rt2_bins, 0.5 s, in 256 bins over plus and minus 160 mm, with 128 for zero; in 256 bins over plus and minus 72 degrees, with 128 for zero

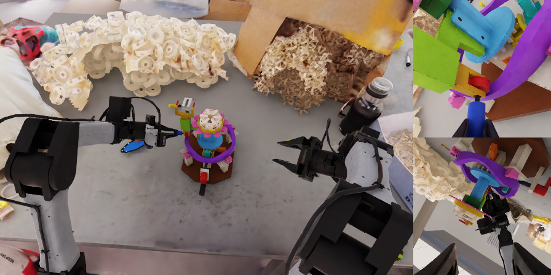R 354 -244 193, 44 80 -41, -85 22 -48, 45. L 463 77 94, 33 -88 -36, -71 2 -71, 13. Camera -48 -95 761, 60 7 -80, 12 -99 0

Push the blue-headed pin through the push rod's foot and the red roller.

0 128 128 128 128 128 128 138 125 122 122 129 130 126 255
